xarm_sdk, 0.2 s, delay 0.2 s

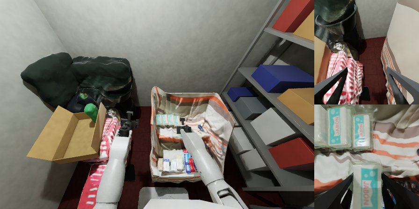R 598 -152 90, 49 -1 -87, 0 -100 2, 52. L 604 289 234, 79 6 -61, -3 -99 -13, 89. Base. Camera 162 63 956, 65 1 -76, 1 -100 0
right.set_servo_cartesian([598.2, -152.4, 89.9, 178.8, -29.2, 0.7])
right.set_gripper_position(493)
left.set_servo_cartesian([604.0, 288.6, 233.8, -167.9, -51.3, -11.1])
left.set_gripper_position(844)
base.move(0.0, 0.0, 0.0)

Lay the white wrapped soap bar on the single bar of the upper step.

right.set_servo_cartesian([638.9, -146.9, 122.3, 179.0, -31.3, 2.9])
right.set_gripper_position(389)
base.move(-0.1, 0.0, 0.0)
